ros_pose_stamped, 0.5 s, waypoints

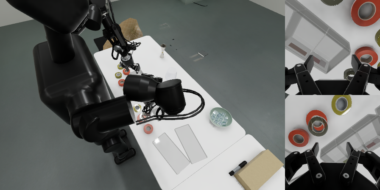R 297 -117 85, 12 3 -99, 62 78 10, 69. L 344 216 84, 25 3 -97, -60 79 -13, 74. Camera 49 -468 846, 28 50 -82, 88 -48 0
right_pose: {position: {x: 0.2974, y: -0.1168, z: 0.0850}, orientation: {x: 0.330, y: 0.942, z: 0.034, w: 0.051}}
right_gripper: {position: 0.0692}
left_pose: {position: {x: 0.3436, y: 0.2158, z: 0.0845}, orientation: {x: -0.324, y: 0.937, z: -0.028, w: 0.125}}
left_gripper: {position: 0.0743}

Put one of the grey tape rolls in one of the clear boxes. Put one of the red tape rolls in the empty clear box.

right_pose: {position: {x: 0.2577, y: -0.1209, z: 0.0622}, orientation: {x: 0.564, y: 0.823, z: 0.053, w: -0.048}}
right_gripper: {position: 0.0704}
left_pose: {position: {x: 0.3389, y: 0.2458, z: 0.0775}, orientation: {x: -0.569, y: 0.817, z: -0.052, w: 0.079}}
left_gripper: {position: 0.0764}
